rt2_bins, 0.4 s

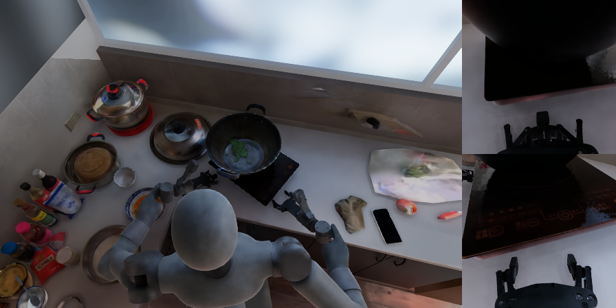R 329 -304 20, 81 45 -38, 49 -87 0, 70. L 480 -4 24, 40 -85 -33, -86 -48 19, 0. Camera -155 -46 1235, 53 -4 -85, -11 -99 -3

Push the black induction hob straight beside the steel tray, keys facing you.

0 131 131 127 128 128 128 0 133 122 126 130 124 134 255
